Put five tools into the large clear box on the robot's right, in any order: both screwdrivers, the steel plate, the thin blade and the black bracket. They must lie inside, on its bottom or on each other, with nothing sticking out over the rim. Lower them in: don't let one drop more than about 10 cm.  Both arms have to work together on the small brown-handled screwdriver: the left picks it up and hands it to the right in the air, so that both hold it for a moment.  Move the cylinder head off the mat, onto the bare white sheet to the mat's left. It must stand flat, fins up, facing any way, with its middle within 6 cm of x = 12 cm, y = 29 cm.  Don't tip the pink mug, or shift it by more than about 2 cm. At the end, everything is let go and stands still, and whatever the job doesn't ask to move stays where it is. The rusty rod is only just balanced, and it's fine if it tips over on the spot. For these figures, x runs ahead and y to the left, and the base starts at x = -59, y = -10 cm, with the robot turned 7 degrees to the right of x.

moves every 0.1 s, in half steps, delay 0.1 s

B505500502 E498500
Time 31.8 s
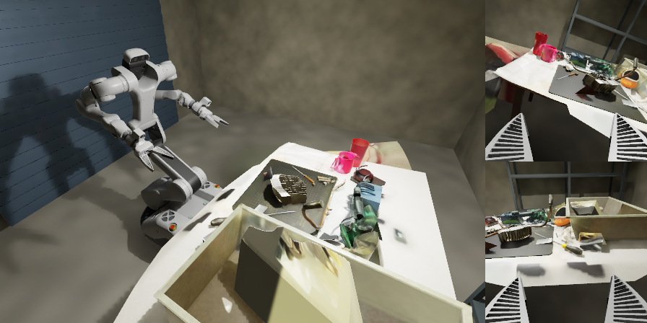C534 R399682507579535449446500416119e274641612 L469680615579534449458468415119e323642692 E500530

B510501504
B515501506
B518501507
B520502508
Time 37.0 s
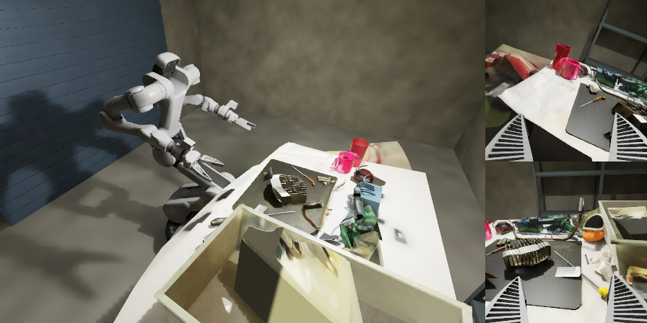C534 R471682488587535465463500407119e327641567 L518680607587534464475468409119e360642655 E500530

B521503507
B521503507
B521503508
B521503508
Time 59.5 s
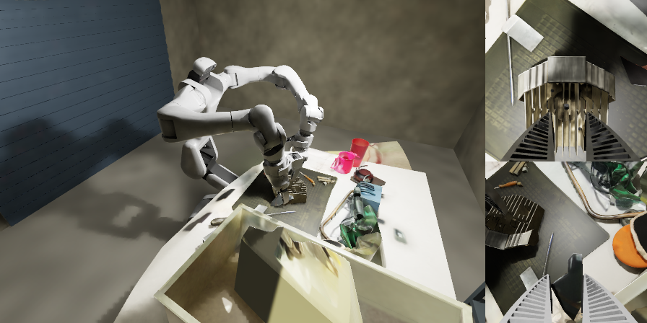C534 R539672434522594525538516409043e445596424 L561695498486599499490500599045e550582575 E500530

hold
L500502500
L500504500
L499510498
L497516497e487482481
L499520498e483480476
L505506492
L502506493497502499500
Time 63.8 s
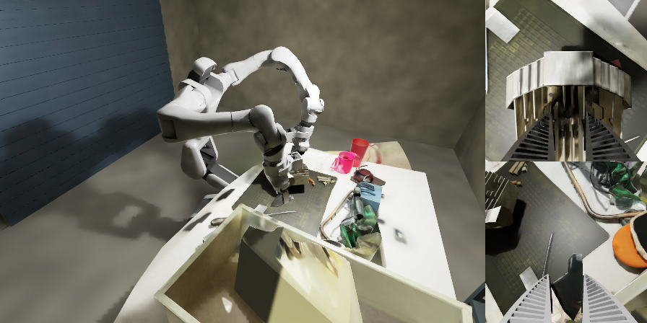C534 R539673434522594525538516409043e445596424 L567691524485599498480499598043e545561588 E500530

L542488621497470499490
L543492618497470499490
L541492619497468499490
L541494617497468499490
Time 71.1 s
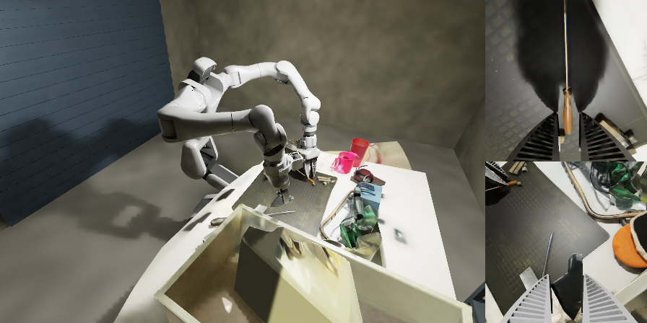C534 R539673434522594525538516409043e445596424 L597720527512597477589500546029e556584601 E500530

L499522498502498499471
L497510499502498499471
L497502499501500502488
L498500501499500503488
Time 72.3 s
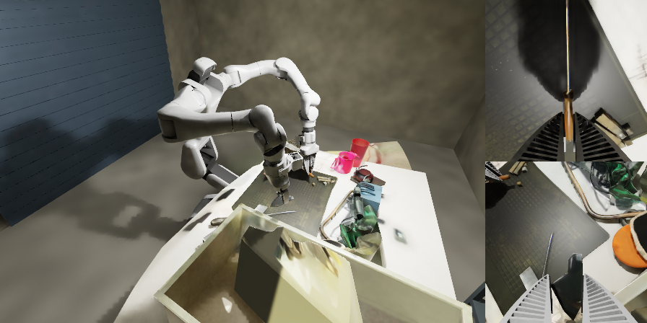C534 R539673434522594525538516409043e445596424 L593707528512597478589499546012e555578605 E500530

L480430516
L485450512
L493462505
L496480501
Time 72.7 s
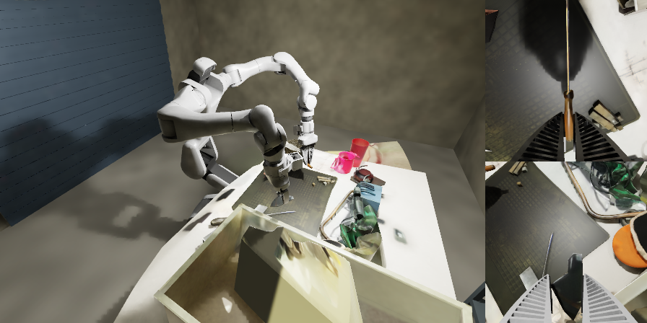C534 R539673434522594525538516409043e445596424 L590697530512597478589499546012e553573610 E500530

L500490500
L500496500
L498496501
L500496500
L499496498
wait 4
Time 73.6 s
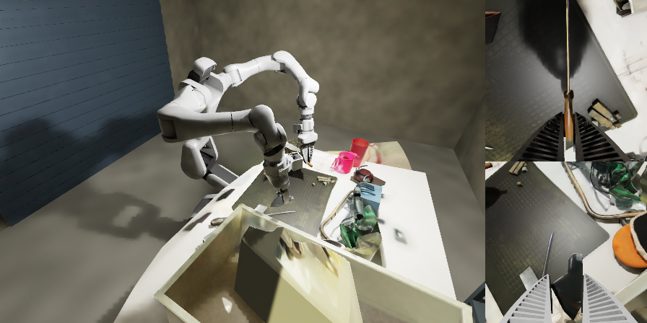C534 R539673434522594525538516409043e444596424 L590696530512597478589499546012e552572610 E500530

B499494496
B498489491
B498484488
B497481486
B497479486
B497479486
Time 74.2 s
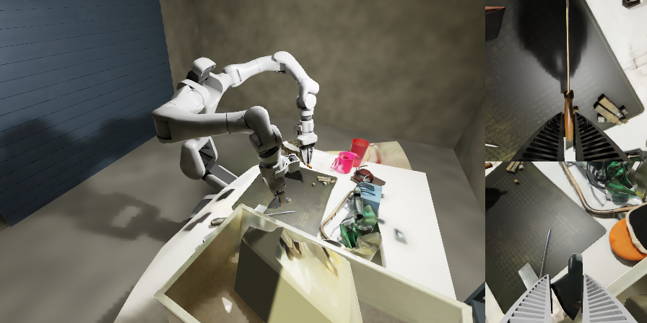C534 R534673430523594525535516408043e440596422 L588696525512597478590499544012e552572607 E500530

B497479485
B497479485
B497479485
B497479486
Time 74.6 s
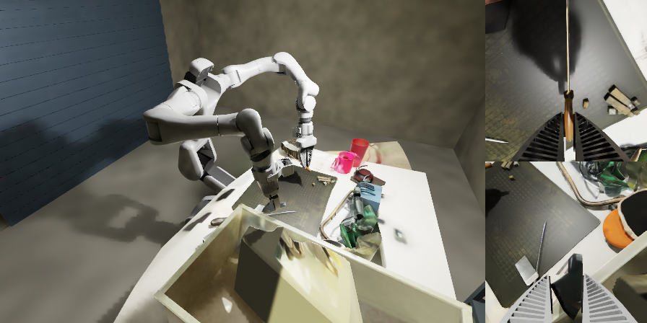C534 R528673425523594524532516407043e434596420 L585696518511597478591499541012e552572601 E500530

B497479486
B497479486
B497479485
B497478485
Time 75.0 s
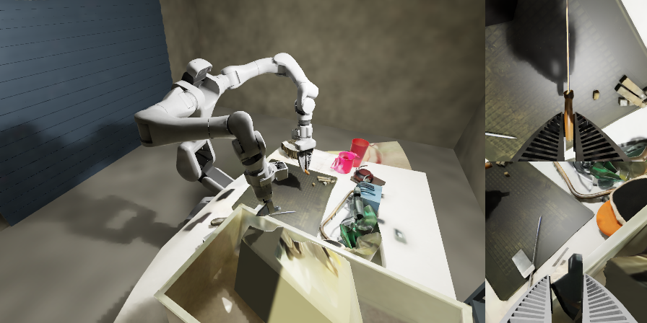C534 R523673419524594523530516406043e429596417 L582696511510597477592499538012e551572595 E500530

B497478485
B497478485
B497479486
B497479486
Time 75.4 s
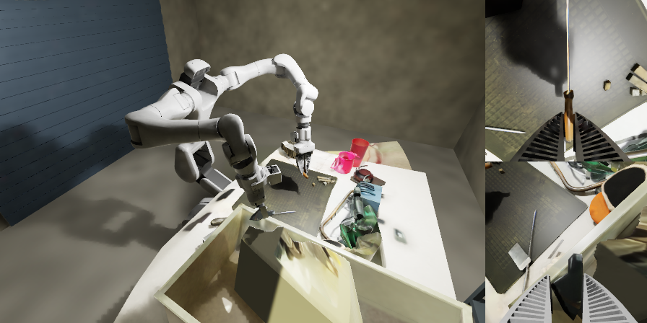C534 R517673414525594522527516405043e423596415 L578696504510597477594499535012e550572588 E500530

B496479486
B496479486
B496479485
B496479485
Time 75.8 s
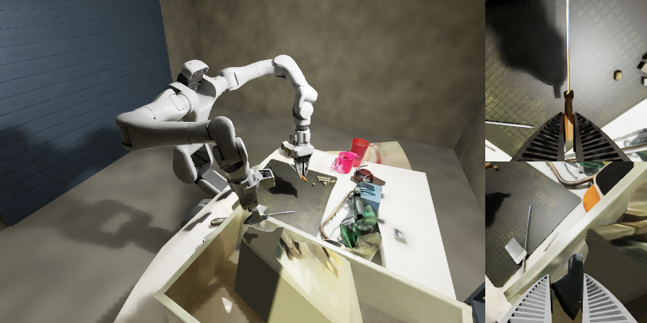C534 R511673409525594522524516404043e417596413 L575696497509597477595499533012e550572582 E500530

B496479485
B495479486
B495479486
B495479486
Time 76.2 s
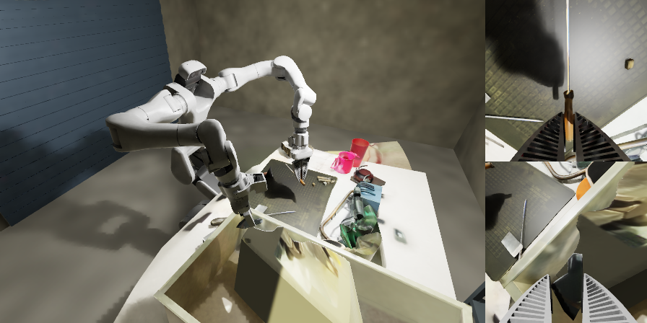C534 R504673404526594521521516403043e410596411 L571696489508597476596499529012e548572576 E500530

B495479485
B496479485
B496479485
B496479485
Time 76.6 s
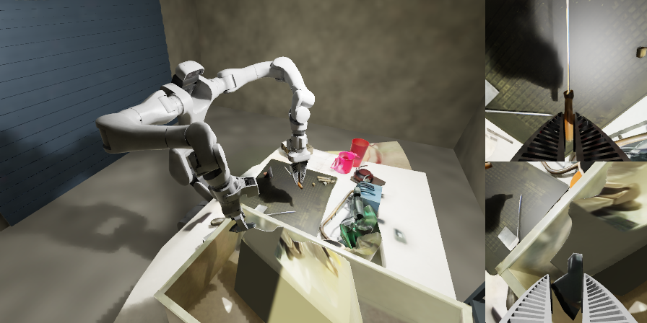C534 R498673400527594520518516403043e404596409 L567696484507597476596499527012e547572571 E500530

B496483490
B497488494
B498493498
hold
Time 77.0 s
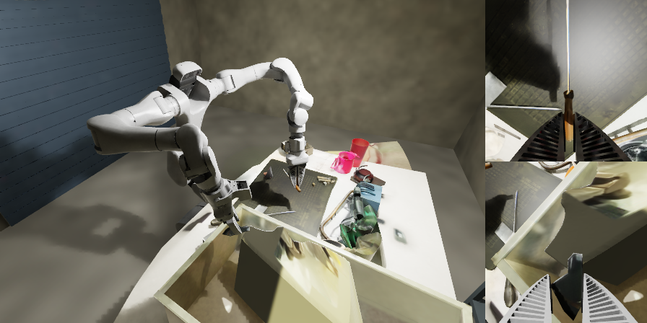C534 R494673397527594520517516403043e400596408 L564696479507597476597499525012e546572567 E500530

hold
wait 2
R496502486498504501500 L496496498498494504490
R494504473494506502500 L492494495494488506490
R489510438489514505500 L492488488487474509490
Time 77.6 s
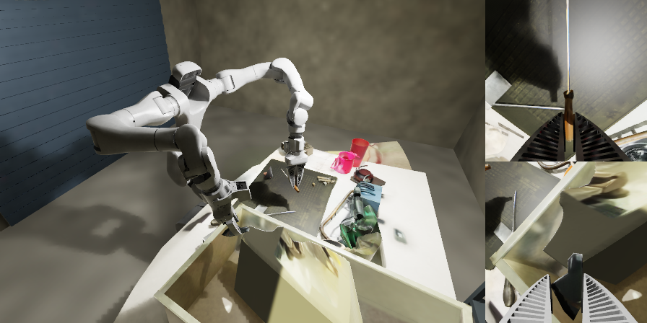C534 R493673395527595518515514402043e400596408 L563695478505597475596502529012e546572569 E500530

R484514413485520507500 L483484485483462514490
R481520389481524507500 L482480483479454516490
R480522373478526507500 L481476481476450518490
R486528368479528509500 L479478482476452518490
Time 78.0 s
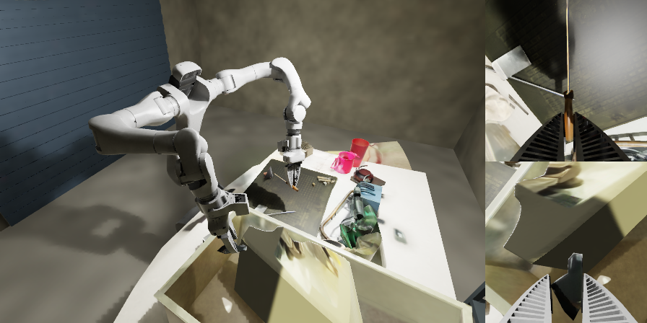C534 R490676373525597501499501400043e404596407 L557691474503592462581520555012e546574578 E500530

R493532371479528509500e548490493 L480480484478454517490
R498540380480526510500e559494493 L480484487480458517490
R509538378479524509500 L480486487482460516490
R513560399485518507500 L481488489484460515490e497538547
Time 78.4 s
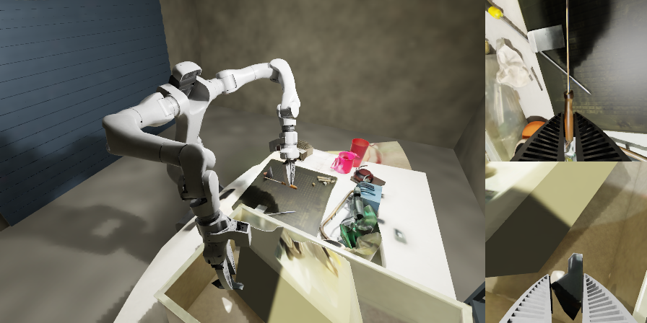C534 R490682346517597482479486403043e413597406 L553686470506586449558538572012e546578590 E500530

R510582415490514507500 L479488490484462515490e497540543
R508600435495508503500 L477496494485464517490
R508614454497504502500 L478494492484464515490
R506610472 L480490491485466514490
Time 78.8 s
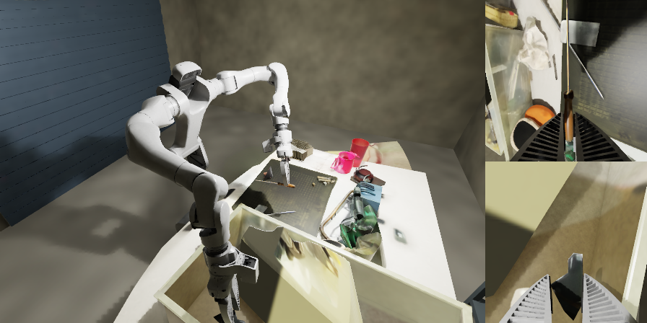C534 R492700330514596475473480406043e425604406 L549683467512580441534552578012e545584597 E500530

R504604481 L480492491485468514490
R505580490 L483492492488472510490
R506564498 L484494494490476511490
R506540501 L487494494492482510490
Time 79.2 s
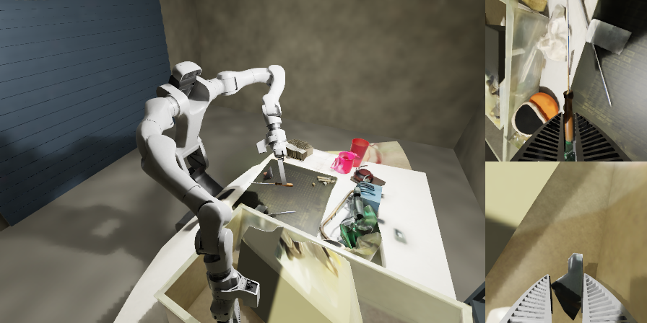C534 R492716327513596475473479406043e431613407 L546680465518576437513562578012e546587598 E500530

R505526504 L488498496493486507490
R505512504502500499515 L492502498497492502490
R503506505502500499515 L494504502
R505502504502500499510 L497502502
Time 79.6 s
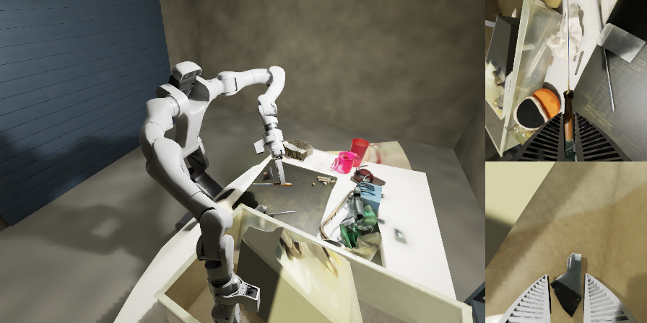C534 R492719327513596475473479406055e433616408 L544679464520574436506564576012e546588597 E500530

R505502504 L499504503
R505502504 L499504503
R502502503 L499504503
hold
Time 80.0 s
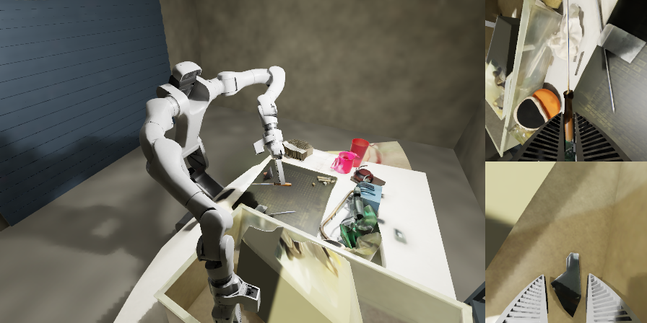C534 R493719327513596475473479406057e433615408 L544679464520574436506564576012e546588597 E500530

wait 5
R500488500
R499478503
R494450506
R488428508
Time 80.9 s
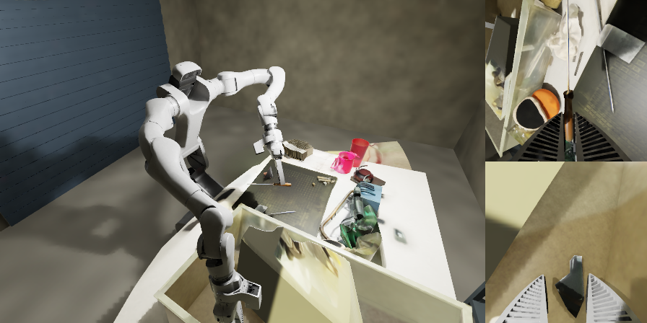C534 R494715329514596477474481405057e431612407 L544680464520574436506564576012e546588597 E500530

R485400514498502501483
R484384520497502502483
R488386536500500500494
R489396553504500500500
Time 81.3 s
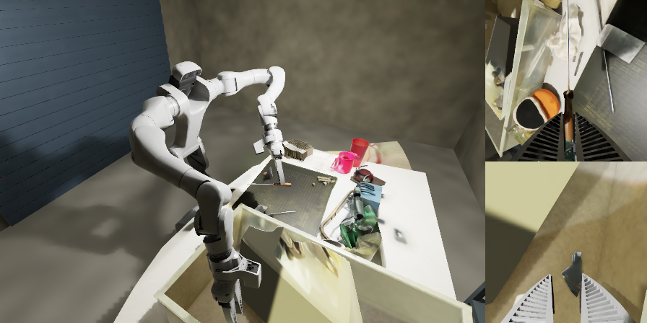C534 R493693338514597478474482405039e423601405 L544680464520574436506564576012e546588597 E500530

R492418576511500498500
R497438599516498495500
R501452612519498493500
R501462616522498493500
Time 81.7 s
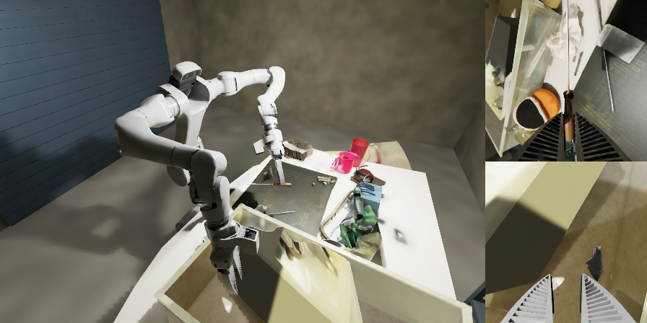C534 R494682357518598489475494403039e416595405 L544680464520574436506564576012e546588597 E500530

R500470619523496495500
R500470619521496496500
R510466615522496493500
R521464610522496490500
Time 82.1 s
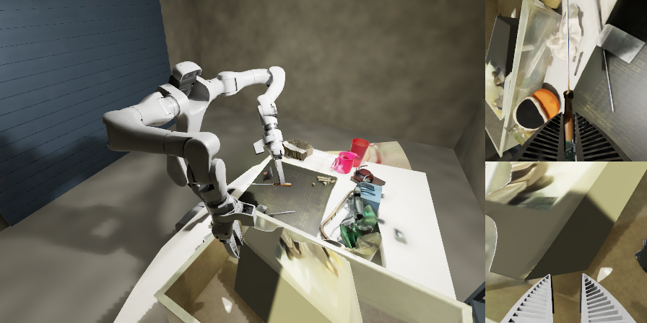C534 R496677384523597508479513403039e411592406 L544680464520574436506564576012e546588597 E500530

R525480612526496493500
R531488614526494493500
R536494615528494492500
R543496615531494492500
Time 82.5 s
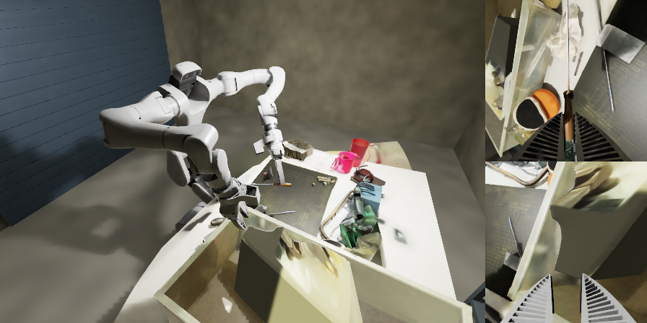C534 R503673409529591529484535408039e410591406 L544680464520574436506564576012e546588597 E500530

R546498616531494492500e516496499
R547498617532494491500e516498499
R548494612528494492500
R546500611526494493500
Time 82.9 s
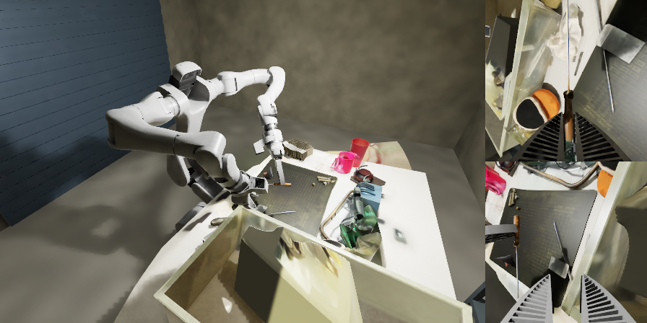C534 R514670434534579550491556418039e413592406 L544680464520574436506564576012e546588597 E500530

R538510604518496495500
R540512598512496497500
R531516578
R526518562
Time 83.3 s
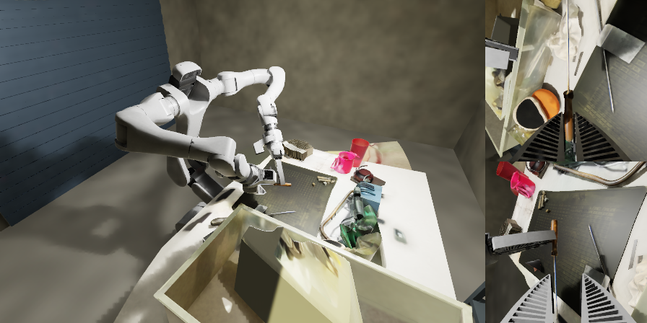C534 R523671454535572559495565424039e418592406 L544680464520574436506564576012e546588597 E500530

R517516541
R509514525
R501510509
R496508500
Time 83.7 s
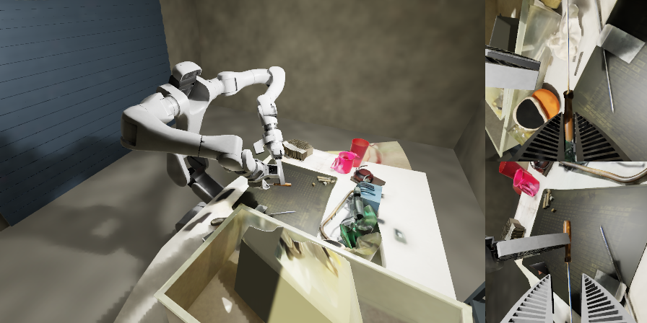C534 R526672460535572559495565424039e421592406 L544680464520574436506564576012e546588597 E500530

R496508498
R496508498
R495508496
R495508496
R496504498
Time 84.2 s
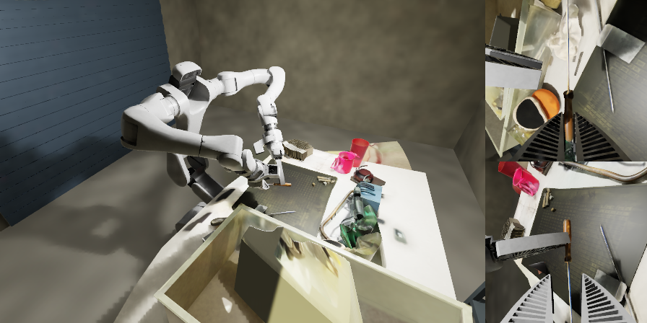C534 R526672460535573559495565424039e421592406 L544680464520574436506564576012e546588597 E500530

hold
hold
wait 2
R507514510
R509524518
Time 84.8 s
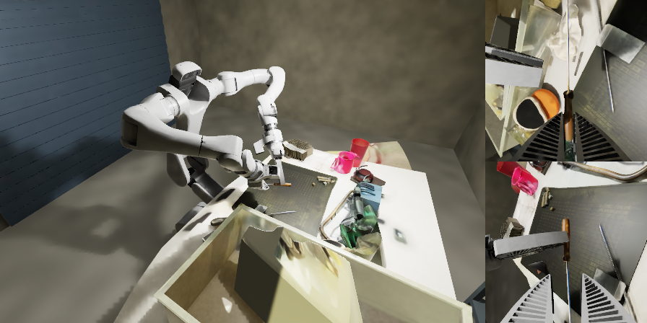C534 R526674460535573559495564423039e421592406 L544680464520574436506564576012e546588597 E500530

R510526522
R506516513
R505512511
R507514510
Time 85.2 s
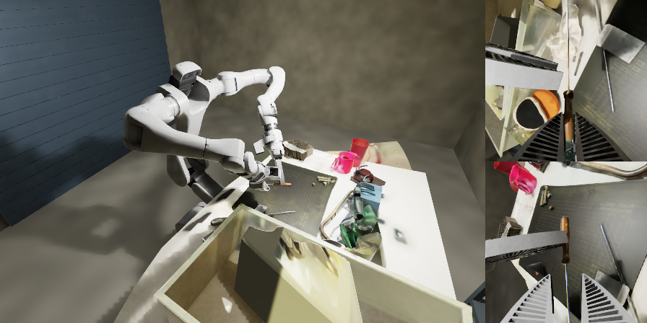C534 R527677463535573559495564423039e423593406 L544680464520574436506564576012e546588597 E500530

R506514513
R505512511
R505508508
R504508507
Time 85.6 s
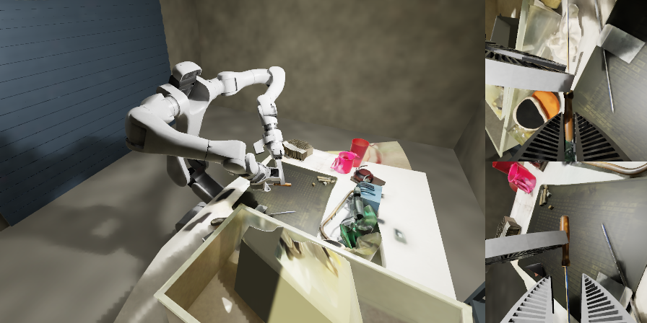C534 R528680465534573559495564423039e424594406 L544680464520574436506564576012e546588597 E500530

R505510508
R505508508
R502504506502498499461
R501502502502498499461
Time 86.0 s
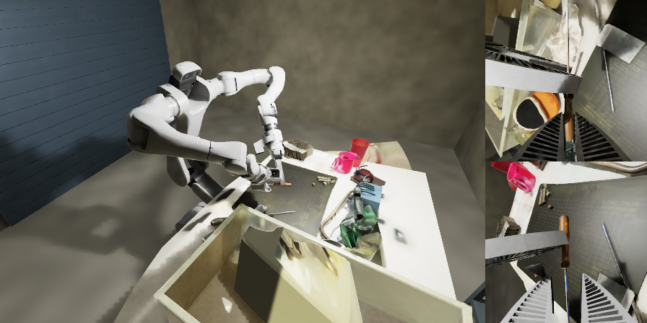C534 R529681466534573559495565424018e425594406 L544680464520574436506564576012e546588597 E500530

R502500499499500498482
hold
hold
hold
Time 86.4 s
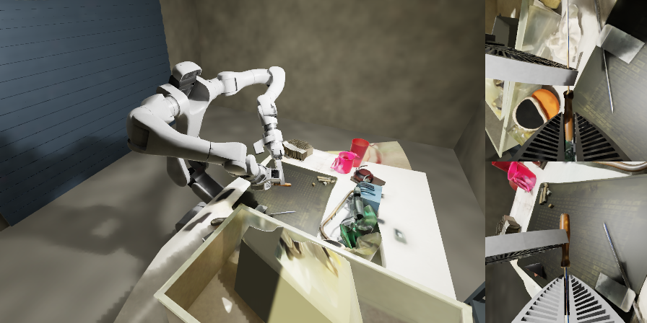C534 R529682467534573559495564424002e425594406 L544680464520574436506564576012e546588597 E500530

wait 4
L500498500500500500530
L500500500500500500530
L500500500500500500523
hold
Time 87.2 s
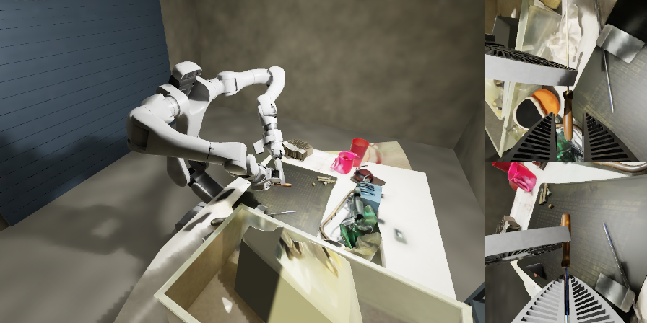C534 R529681466535573559495564424002e425594406 L544680464520574436506564576040e546588597 E500530

hold
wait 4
L498490508
L496480519
R495496489 L503472541507500503500
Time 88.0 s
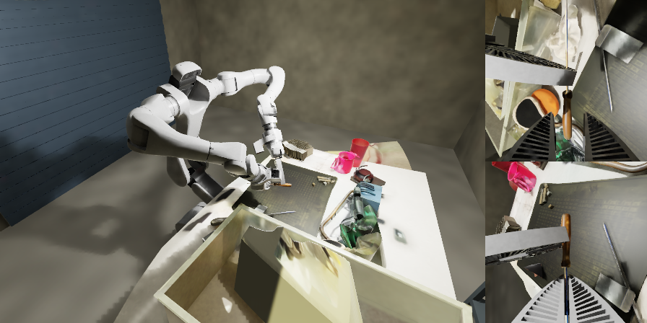C534 R529681466535573559495564424002e424594406 L544678468519575437506563577040e544587601 E500530

R490490478 L512470559514500503500
R477478450 L534474578523500502500
R466472429499502503499 L546484594531498504500
R460470405493508504499 L568496601538498504500
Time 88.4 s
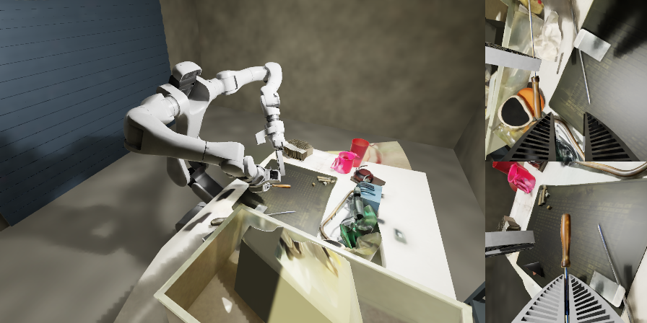C534 R525678457535573559495564423002e420594406 L548676483517585450504550587040e541583607 E500530

R453472390489510505499 L576508603542498506500
R450482378484516508498e453502502 L578512602545498507500
R449490376482522512499e456502502 L577514600545500507500
R450494378482522512498 L566512588539500506500
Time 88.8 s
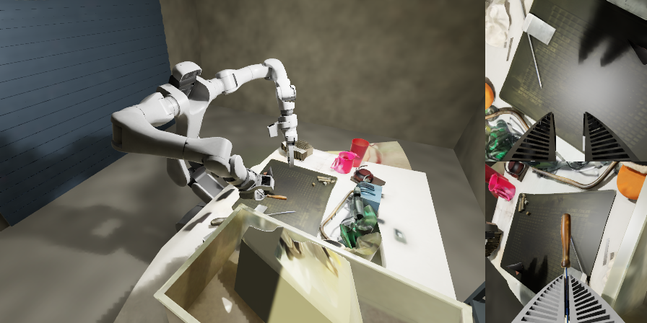C534 R515674430536583543481552417002e412593406 L565679508512598484500516599040e541577603 E500530

R451494379480522510499 L557512577535500506500
R449496381479524511499 L538508552524500504500
R451494379479524511499 L535486525512500497500
R455494379478522510499 L518490510
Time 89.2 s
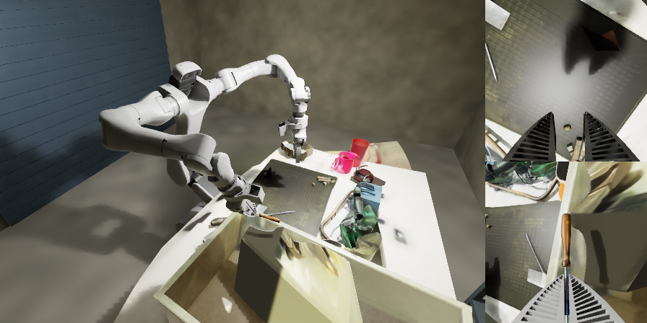C534 R507674407536590525465538414002e407591407 L571682518509600499500501600040e542571597 E500530

R456498381479522511499 L507494500e492470484
R466510381479522511499 Le492466484
R476520382479522511499 L507486493
R491532379477524512499e528478499 L506488494
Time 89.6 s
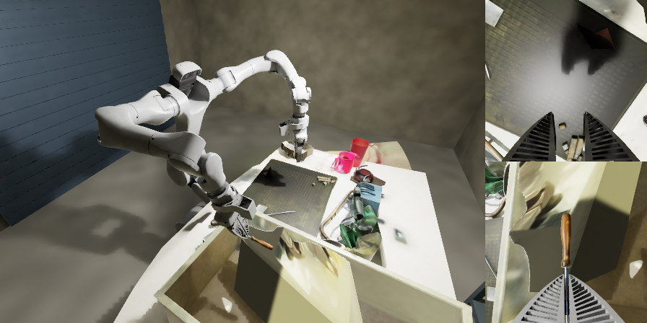C534 R500675382531595505450521416002e407589407 L572681518510600500500500600040e541567594 E500530

R498544380477524512499e541482497 L501496497
R508544380476522511499 Le490468480
R506556387477522512499 Le486460475
R502578404483518511499 L511484491
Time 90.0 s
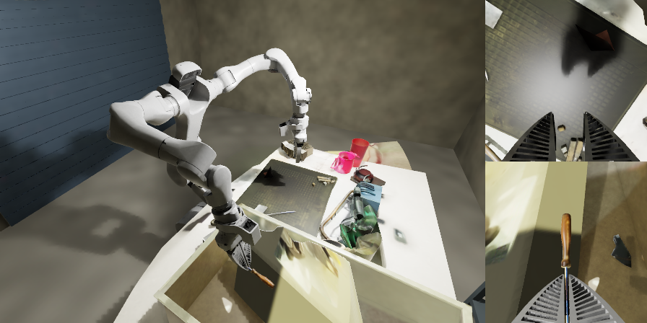C534 R502683357523596483435503424002e415589406 L572681518510600500500500600040e540564593 E500530

R500592419488514510499 L502498499
R499608439493508507499 L499504506e488468477
R501616457 L500504504e484460472
R499612472e539572501 L508488495
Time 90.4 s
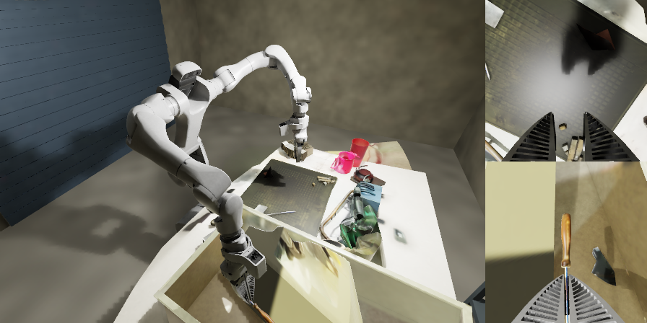C534 R503702343519595476430496429002e425596406 L572681518510600500500500600040e538560590 E500530

R499602479e537572505
R489588490 L498504504e488472477
R492568495 L498504504e484466472
R499542498 L508492497
